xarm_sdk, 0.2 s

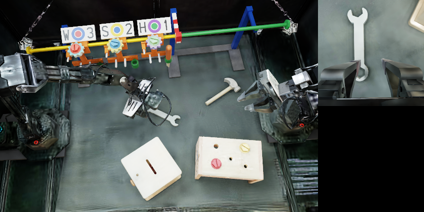R -20 -241 260, -8 78 -63, -43 -59 -68, 37. L 55 58 47, -24 -38 -90, -85 53 0, 37. Camera -309 23 1003, 37 -1 -93, -6 -100 -2
right.set_servo_cartesian([-20.2, -241.2, 259.9, -132.8, 22.7, -13.5])
right.set_gripper_position(496)
left.set_servo_cartesian([55.3, 57.9, 47.3, 179.8, -26.5, -121.9])
left.set_gripper_position(488)

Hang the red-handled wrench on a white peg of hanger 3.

right.set_servo_cartesian([-20.3, -241.3, 259.6, -132.8, 22.7, -13.4])
right.set_gripper_position(499)
left.set_servo_cartesian([66.3, 44.4, 43.5, 179.5, -26.1, -120.8])
left.set_gripper_position(502)
